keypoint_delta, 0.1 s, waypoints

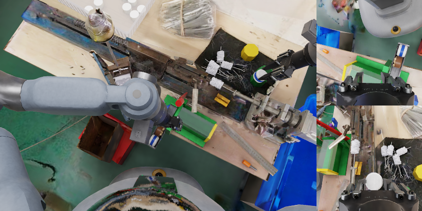R 351 832 339, -43 90 4, 44 17 88, 40. L 52 859 162, 33 94 -4, -90 33 29, 41. Camera 1044, 0 96 27, 100 0 0

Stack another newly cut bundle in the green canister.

R511511515523512508513504492 L491527489474502508482510496
